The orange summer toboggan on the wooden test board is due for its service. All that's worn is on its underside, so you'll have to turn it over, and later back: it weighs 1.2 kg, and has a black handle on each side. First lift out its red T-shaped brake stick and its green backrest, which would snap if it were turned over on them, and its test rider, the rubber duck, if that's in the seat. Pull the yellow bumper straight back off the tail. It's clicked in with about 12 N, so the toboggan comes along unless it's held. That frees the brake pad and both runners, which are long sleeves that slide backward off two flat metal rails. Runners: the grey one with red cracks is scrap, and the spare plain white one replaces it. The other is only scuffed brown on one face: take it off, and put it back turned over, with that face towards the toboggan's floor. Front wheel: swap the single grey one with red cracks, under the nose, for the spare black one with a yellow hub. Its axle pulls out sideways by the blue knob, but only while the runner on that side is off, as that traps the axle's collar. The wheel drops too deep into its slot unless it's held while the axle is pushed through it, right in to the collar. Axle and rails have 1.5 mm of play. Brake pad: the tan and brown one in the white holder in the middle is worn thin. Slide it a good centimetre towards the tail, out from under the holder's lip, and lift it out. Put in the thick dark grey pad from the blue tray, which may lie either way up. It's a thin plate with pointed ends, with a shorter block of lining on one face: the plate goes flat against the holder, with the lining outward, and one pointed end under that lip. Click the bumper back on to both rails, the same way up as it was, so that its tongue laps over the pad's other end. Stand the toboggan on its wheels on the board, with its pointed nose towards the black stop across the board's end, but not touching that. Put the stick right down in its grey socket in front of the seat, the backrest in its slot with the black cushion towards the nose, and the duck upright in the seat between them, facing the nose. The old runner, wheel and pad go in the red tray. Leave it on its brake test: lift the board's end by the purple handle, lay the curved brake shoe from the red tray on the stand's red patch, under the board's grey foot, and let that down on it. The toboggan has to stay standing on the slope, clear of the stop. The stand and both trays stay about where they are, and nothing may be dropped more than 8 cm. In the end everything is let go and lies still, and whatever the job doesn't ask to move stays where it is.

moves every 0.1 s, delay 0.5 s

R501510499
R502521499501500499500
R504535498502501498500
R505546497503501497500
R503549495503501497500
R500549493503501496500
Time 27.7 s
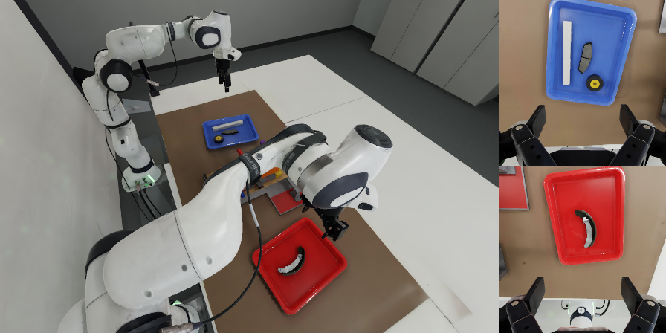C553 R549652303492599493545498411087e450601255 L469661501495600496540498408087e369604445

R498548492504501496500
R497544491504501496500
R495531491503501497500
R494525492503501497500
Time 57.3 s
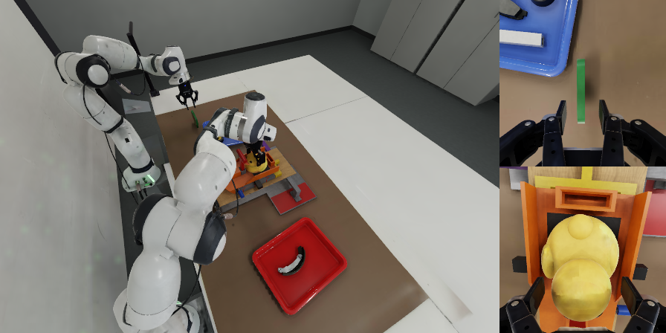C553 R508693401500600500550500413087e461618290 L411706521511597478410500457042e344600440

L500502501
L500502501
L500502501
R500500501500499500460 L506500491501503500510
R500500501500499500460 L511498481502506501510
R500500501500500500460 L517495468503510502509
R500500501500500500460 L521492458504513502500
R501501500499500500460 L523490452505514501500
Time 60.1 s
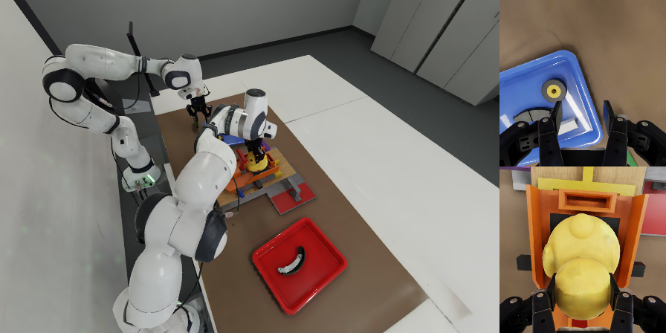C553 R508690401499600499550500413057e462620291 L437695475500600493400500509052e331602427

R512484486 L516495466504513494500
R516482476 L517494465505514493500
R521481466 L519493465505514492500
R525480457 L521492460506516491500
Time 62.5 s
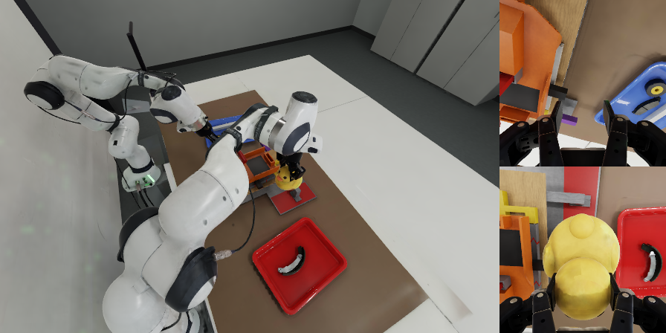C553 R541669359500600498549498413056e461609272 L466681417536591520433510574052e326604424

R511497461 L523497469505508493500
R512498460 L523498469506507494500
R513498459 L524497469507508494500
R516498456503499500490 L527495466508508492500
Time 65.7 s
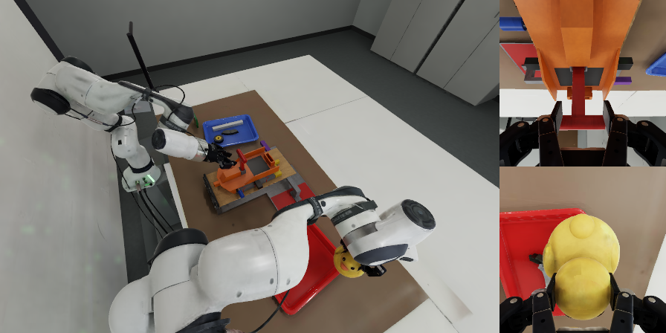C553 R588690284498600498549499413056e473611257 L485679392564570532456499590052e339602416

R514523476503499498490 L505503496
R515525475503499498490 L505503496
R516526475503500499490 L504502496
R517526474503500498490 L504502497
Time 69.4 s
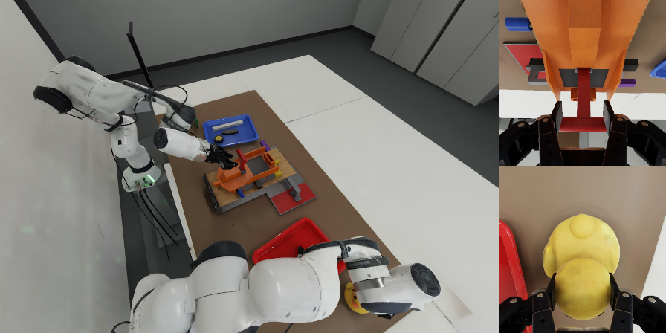C553 R602723262499600499549499413056e488621255 L486680391564571530457501590052e341602417

R497498502
R497498502
R497502502 L504506503
R497506502 L509511506
R497509502 L515517508
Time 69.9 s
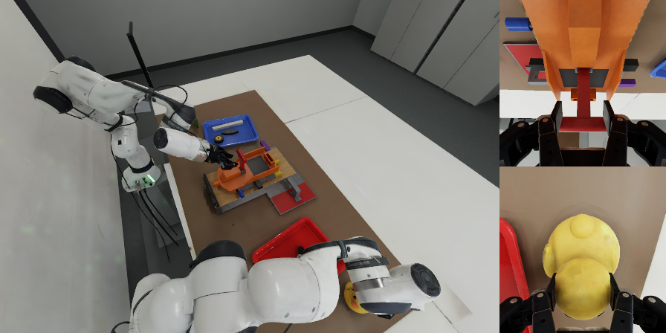C553 R602723262499600499549499413056e488621255 L486680391564571530457501590052e341602417

R498511502 L520520510
R499509502 L522521509
R500506502 L522520506
R501504502 L518512501
R501504502 L514504498499499497500
R501504502 L510498496499499497500
R501504502 L508495496499499497500
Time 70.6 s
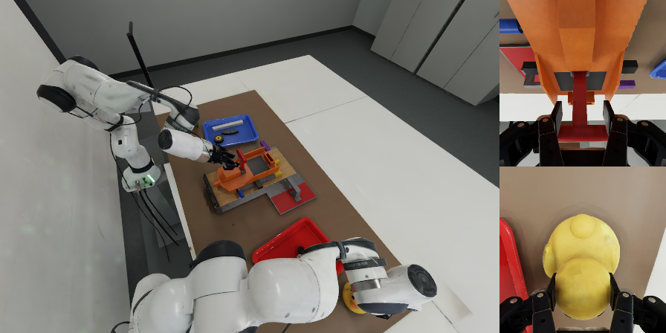C553 R601725262499600499549500413056e488621255 L489685394563571531457499590052e346602418

R501504502501500500532 L507495497499499497500
R501503503501500500532 L506495498499499497500
R501503503501500500532 L506496498499499497500
R500502501500500500523 L506496498499499497500
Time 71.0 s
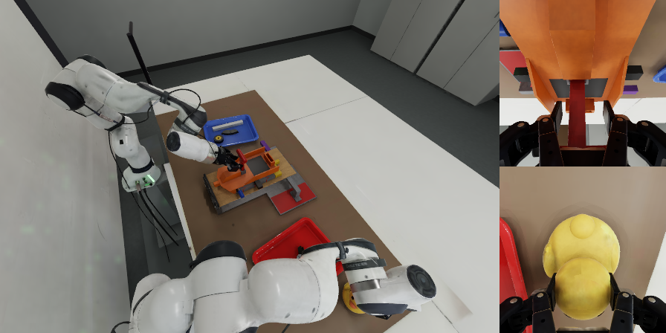C553 R601725262499600499550500413056e488621254 L491689395562572530457499590052e351601419

R500500499499500500512 L506496498499499497500
R500498498 L506496498499499497500
R500497497 L506496498499499497500
R500497497 L505497498
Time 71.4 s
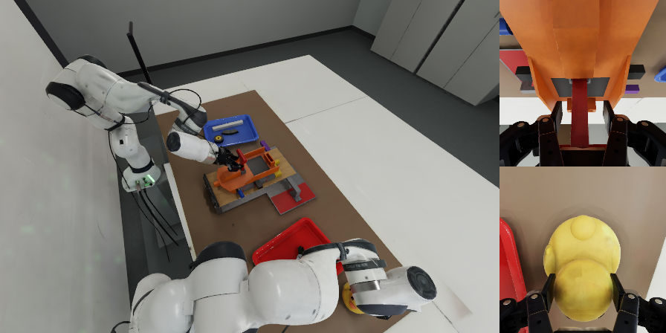C553 R601726263500600500550501413070e488621254 L492689395562572530458499591052e351601419

R500497497 L504498499
R500497497 L502499499
R500497497
R500497497
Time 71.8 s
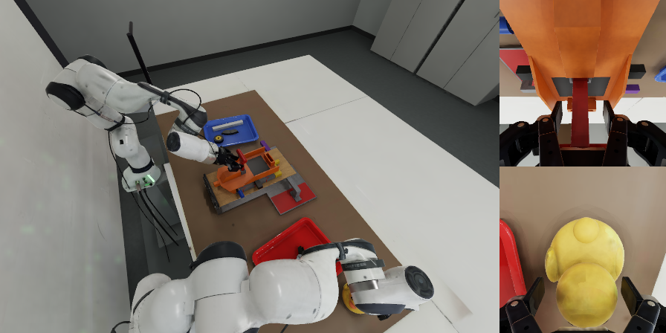C553 R601727263500600501550501413088e488621254 L492688395563571530457500590052e351601419

R500486497
R500474497
R499460498499500501462
R497448498499500501462
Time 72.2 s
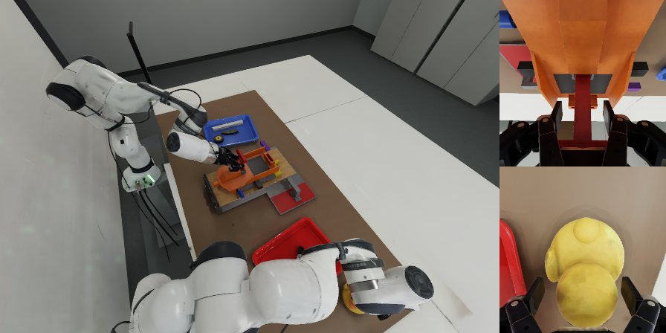C553 R601727263500600501550501413088e488621254 L493688394564571530457501590052e351601419

R496451498499500501464
R489453504503495503479
R482457509507491506494
R482465511509490506500
R480465516512488506500
R477464519513487506500
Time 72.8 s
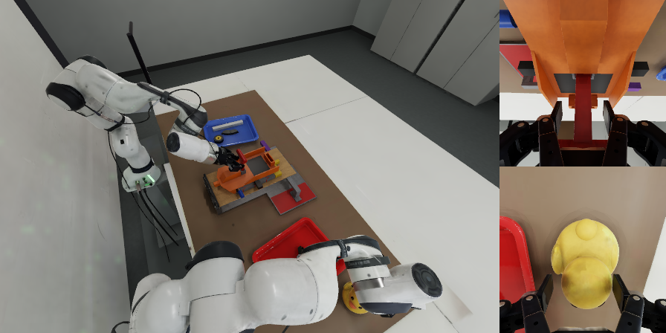C553 R601716264501600502550501413056e485619254 L493688394564571530457501590052e351601419

R478467518512488506500
R476466522514487505500
R474466525515486505500
R477472522513488504500
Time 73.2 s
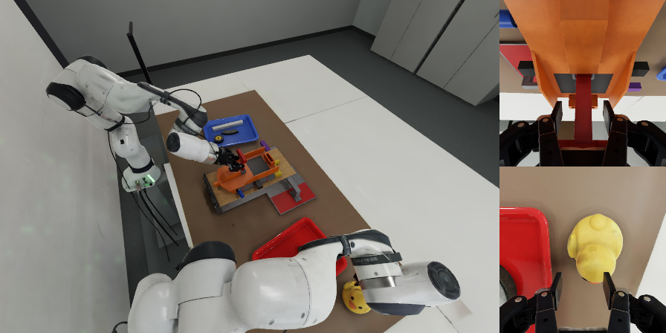C553 R597705267497600508557509418050e482616252 L493688394564571530457501590052e351601419

R474473524514488504500
R471475528515487504500
R474480524513489503500
R471484526514488503500
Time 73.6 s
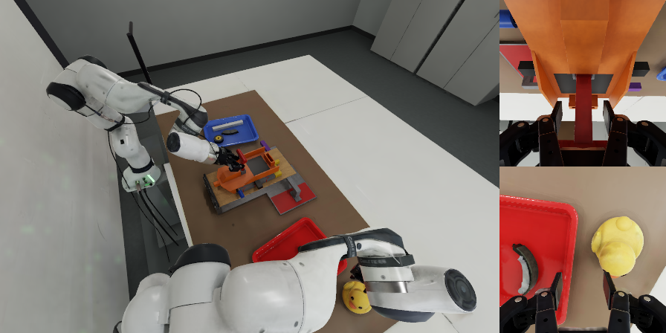C553 R592698272491598519565520427050e479614251 L493688394564571530457501590052e352601419

R466487530516487502500
R468490526514489502500
R464493528514489502500
R462494530515489502500
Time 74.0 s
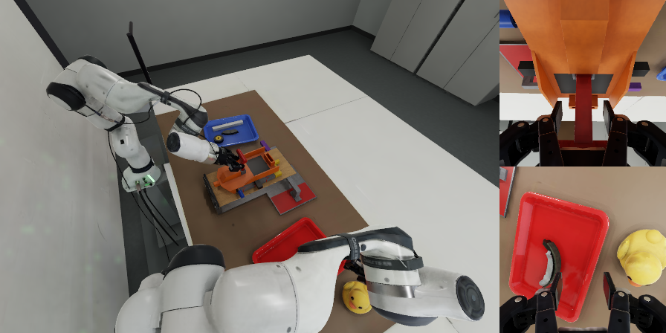C553 R586691279486594531573531440050e477612250 L493688394564571530457501590052e352601419

R464495528514490502500
R462495529515489501500
R460495531516489501500
R463495528515490500500
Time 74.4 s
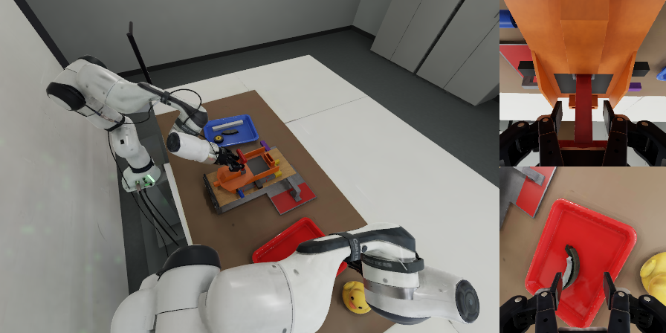C553 R580688288481589542579539454050e475611249 L493688394564571530457501590052e352601419

R462495529516490500500
R461496531517490499500
R465496527515492499500
R464498529516492499500
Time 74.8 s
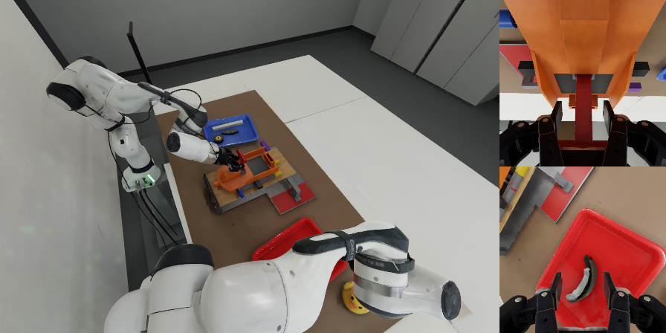C553 R572688298475582552584545469050e472609249 L493688394564571530457501590052e352601419

R463499531517491498500
R467499527516492498500
R466501528516493498500
R466502531518493497500
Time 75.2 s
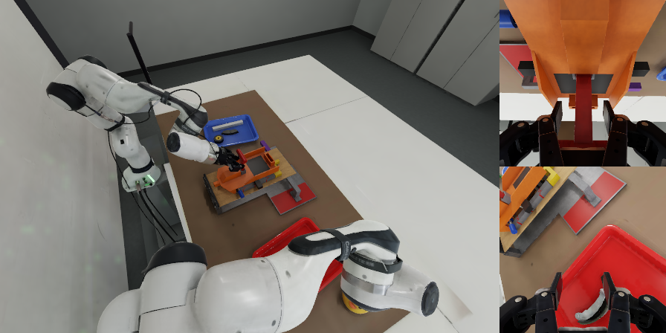C553 R564688308470573562587548485050e469608250 L493688394564571530457501590052e352601419

R470502527516494497500
R469505529516494497500
R469506531517494496500
R472505528516495496500
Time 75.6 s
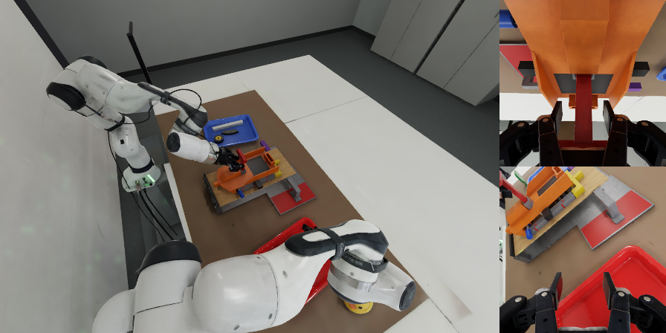C553 R556689317466563570588547501050e468607250 L493688394564571530457501590052e352601419

R472508531516495496500
R472510533517496495500
R476510531516496496500
R475513533517496496500
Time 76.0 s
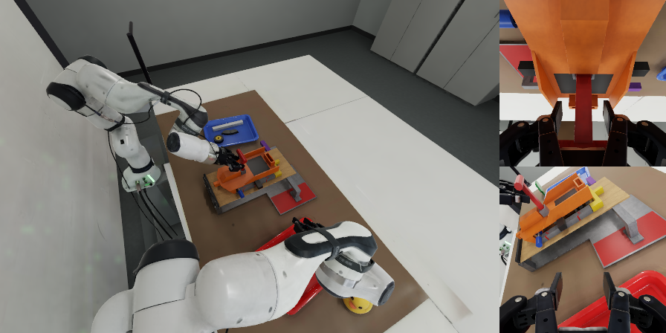C553 R548691326462551577589543515050e467607251 L493688394564571530457501590052e352601419

R475515535518496495500
R479513532516497496500
R477514534517497496500
R476514535518498495500
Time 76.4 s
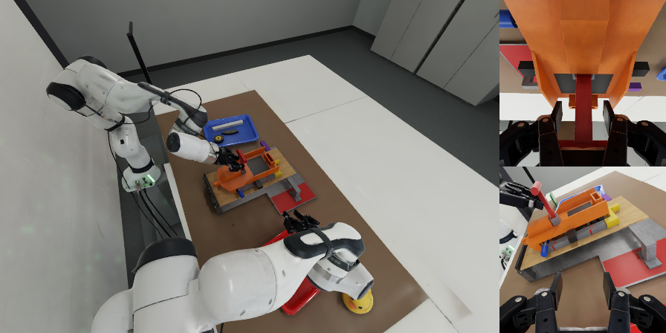C553 R540693335460539583590535527050e467607252 L493688394564571530457501590052e352601419

R479512532517498496500
R479511530516498496500
R482509526514499497500
R485506523513499498500
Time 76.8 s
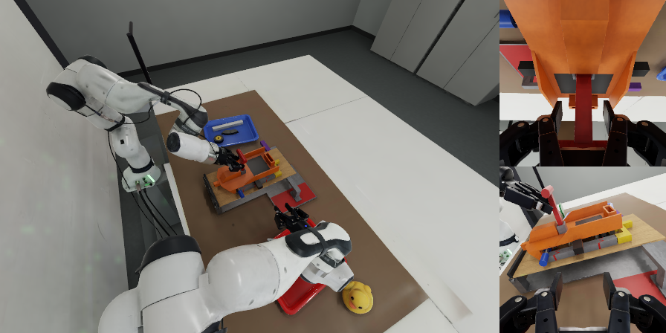C553 R533697344458527587590524536050e470608254 L493688394564571530457501590052e352601419

R487504520511499498500
R489502517510499499500
R491500514509499499500
R492499512508499500500
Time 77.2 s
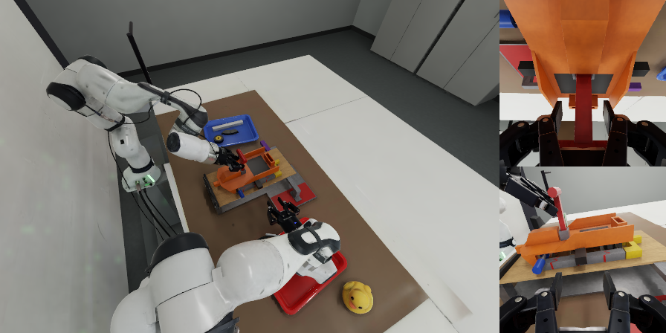C553 R527701353458515589590513541050e474611256 L493688394564571530457501590052e352601419

R492499511507499500500
R493498511507499500500
R492499512507499500500
R493498511506500500500
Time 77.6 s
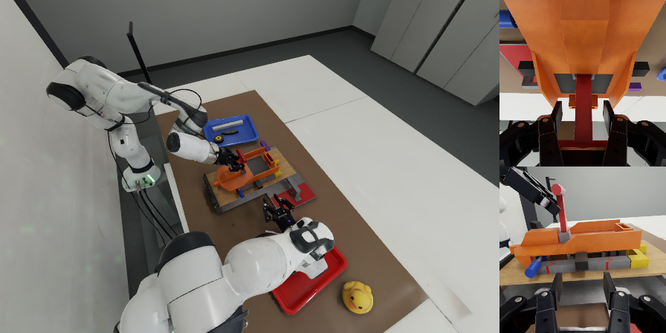C553 R523704358457508590590506542050e477613257 L493688394564571530457501590052e352601419

R495498509505500501500
R496497506504500501500
R497497504503499502500
R498496504503499502500
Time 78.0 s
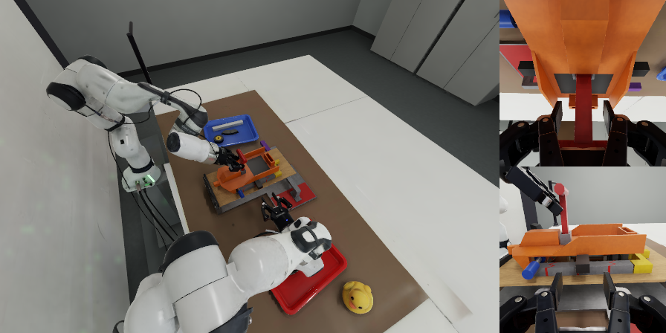C553 R522705360457505590590502543050e479615258 L493688394564571530457501590052e352601419

R498496503502499502500
R498496503
R499496503
R499496503
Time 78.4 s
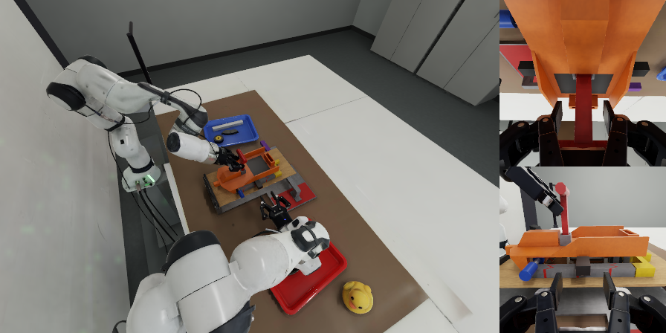C553 R521706362457503590590500543050e480615259 L493688394564571530457501590052e352601419

R499496503
R499496503
R499496503
R499497503
R500498503
R501499503
R502499502
R502500501
R503499500
R503500500
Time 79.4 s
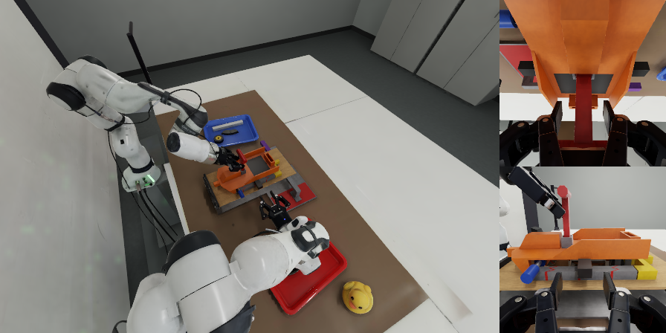C553 R520705362457501590590500543050e480615259 L493688394564571530457501590052e352601419

R502500500
R502500500
hold
hold
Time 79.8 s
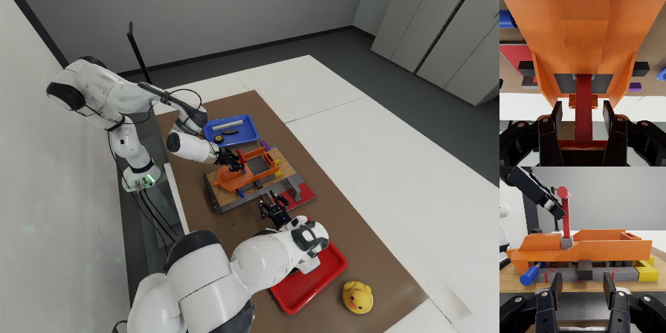C553 R520705363457500590590501543050e481616259 L493688394564571530457501590052e352601419

R502500499
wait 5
R499506502 L500500501500500500460
R498511505 L500500501500500500460
R494513512 L500500501500500500460
R492514518 L500500501500500500466
R492511521 L500500501500500500480
R492508521 L500500501500500500480
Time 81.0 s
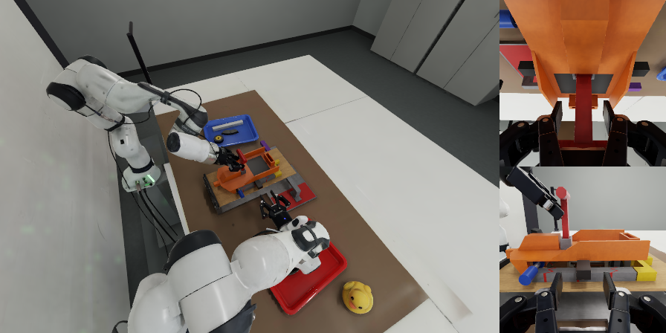C553 R520705363457500590590500543050e481616259 L493688394564571530457501590050e352601419

R495505515500501497500 L500500501500500500480
R498504509500502497500
R501503504500502497500 L500493501
R502503502500502497500 L500485501
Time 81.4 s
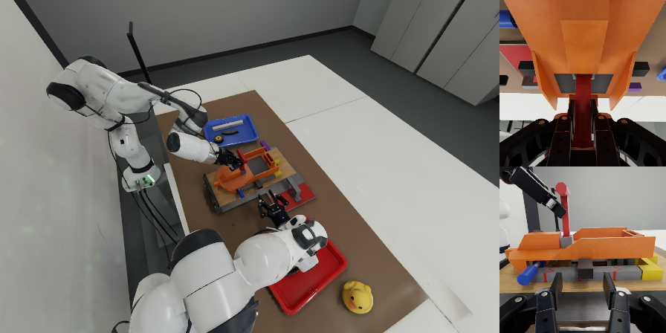C553 R518707366456499590590503544050e482617260 L493688394564571530457501590020e352601419

R501503502500502496500 L500473501
R501503502500502496500 L499462500
R501503502500502496500 L496455502
R501503502500501497500 L493452503
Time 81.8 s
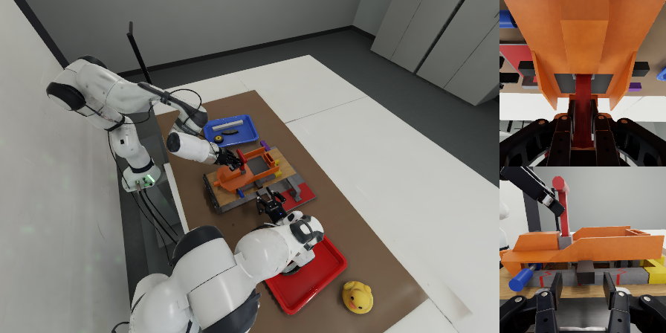C553 R516708370455499589589503545050e483618263 L493688394564571530457501590020e351601419

R501503502500501497500 L485463513493497501490
R500502501 L479475522485495502490
R500502501 L473488532480494503490
R500502501 L469497537477494503490
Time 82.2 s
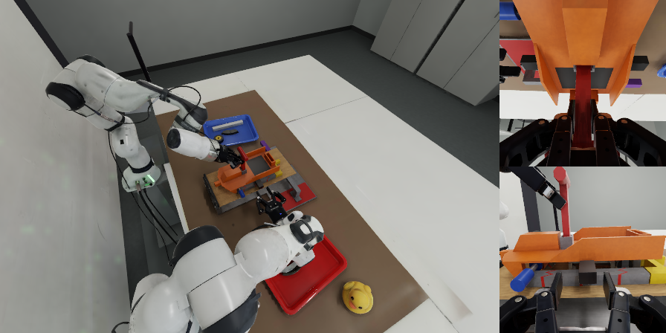C553 R516708370456499590590503544050e483618263 L495683394564571529457502590020e350601419

R500502501 L465505536475493503490
R500502501 L463509532475493503490
L460513527475493504490
L459516523475493504490
